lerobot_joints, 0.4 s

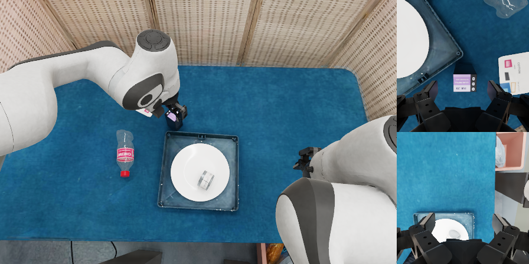R joints 0 -41 1 -154 1 113 45, 331 -242 301, 1 0 -100, -100 -2 -1, 85. L joints 44 31 -62 -117 36 127 131, 570 117 154, 0 1 -100, 54 84 1, 75. Camera 216 -14 875, 37 4 -93, 10 -99 0
{"right_j1.pos": 0.4, "right_j2.pos": -41.0, "right_j3.pos": 1.1, "right_j4.pos": -153.8, "right_j5.pos": 0.9, "right_j6.pos": 113.4, "right_j7.pos": 44.7, "right_grip.pos": 100, "left_j1.pos": 44.3, "left_j2.pos": 31.3, "left_j3.pos": -61.8, "left_j4.pos": -116.5, "left_j5.pos": 35.8, "left_j6.pos": 126.7, "left_j7.pos": 130.7, "left_grip.pos": 88}

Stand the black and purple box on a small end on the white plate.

{"right_j1.pos": 0.4, "right_j2.pos": -41.0, "right_j3.pos": 1.1, "right_j4.pos": -153.8, "right_j5.pos": 0.9, "right_j6.pos": 113.4, "right_j7.pos": 44.7, "right_grip.pos": 100, "left_j1.pos": 41.7, "left_j2.pos": 34.8, "left_j3.pos": -59.5, "left_j4.pos": -113.2, "left_j5.pos": 37.4, "left_j6.pos": 125.9, "left_j7.pos": 132.0, "left_grip.pos": 88}
